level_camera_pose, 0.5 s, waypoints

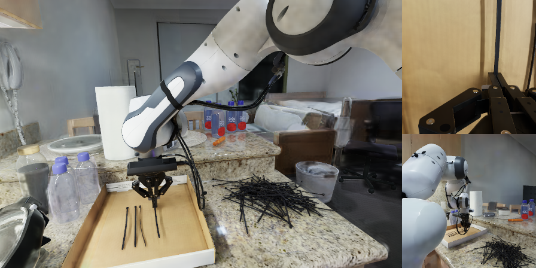R -161 382 610, 1 100 1, -97 1 -24, 4. Camera 408, -1 24 97, 100 2 0
R460595402501600501403501476004

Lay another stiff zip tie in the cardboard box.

R458597403499600502403499475000
